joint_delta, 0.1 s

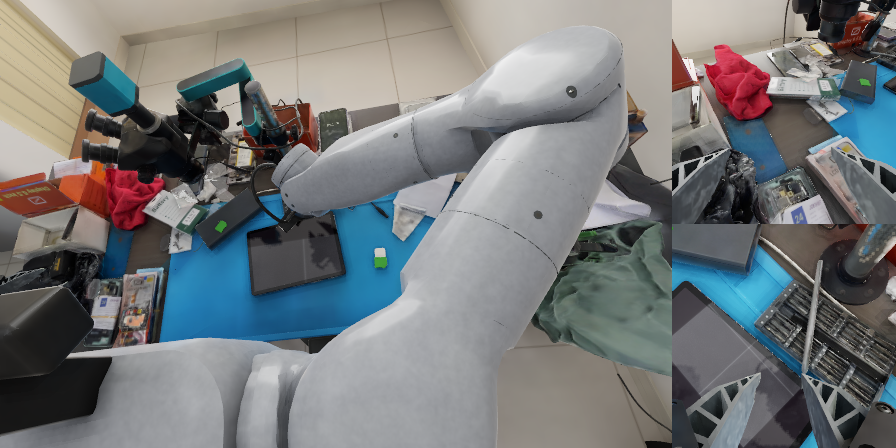R joints 4 -47 -35 -118 111 29 -33, 356 -54 69, 27 26 -93, 70 -71 0, 32. L joints 29 27 17 -91 -72 -20 -46, 250 500 148, 70 -40 -59, -49 -87 1, 83. Camera 41 -209 709, 39 12 -91, -10 -98 -17

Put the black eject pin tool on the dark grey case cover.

R531629455469429517559499
